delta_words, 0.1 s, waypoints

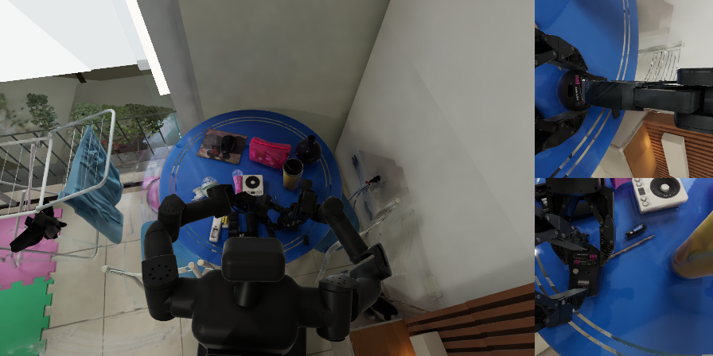R 136 1329 542, -19 97 13, 96 21 -18, 66. L 108 1357 544, 82 53 -20, -25 2 -97, 66. Camera 1389, 2 87 49, 100 -2 0

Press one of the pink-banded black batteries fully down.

R right 12 down 6 near 10 tipnear 5 cw 3 tipright 3 close 1 L left 1 down 2 tipleft 1 close 15
